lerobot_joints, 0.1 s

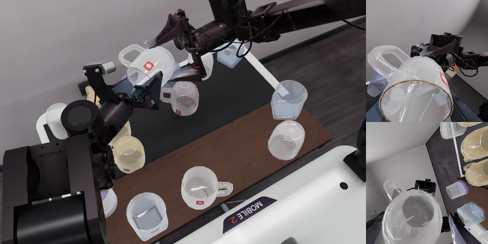R joints 26 108 70 13 -59 86, 371 28 274, 6 97 -22, -35 -18 -92, 87. L joints -16 94 31 69 45 -34, 350 78 275, 49 -87 4, -74 -39 55, 78. Camera -78 235 785, 48 -28 -83, -50 -87 0
{"right_j1.pos": 25.7, "right_j2.pos": 107.7, "right_j3.pos": 69.5, "right_j4.pos": 13.0, "right_j5.pos": -58.6, "right_j6.pos": 86.4, "right_grip.pos": 99, "left_j1.pos": -15.9, "left_j2.pos": 94.5, "left_j3.pos": 30.7, "left_j4.pos": 68.8, "left_j5.pos": 44.8, "left_j6.pos": -34.1, "left_grip.pos": 88}

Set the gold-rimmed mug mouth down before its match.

{"right_j1.pos": 27.5, "right_j2.pos": 107.2, "right_j3.pos": 69.0, "right_j4.pos": 15.0, "right_j5.pos": -56.0, "right_j6.pos": 88.2, "right_grip.pos": 100, "left_j1.pos": -15.9, "left_j2.pos": 94.5, "left_j3.pos": 30.7, "left_j4.pos": 68.7, "left_j5.pos": 44.8, "left_j6.pos": -34.1, "left_grip.pos": 42}
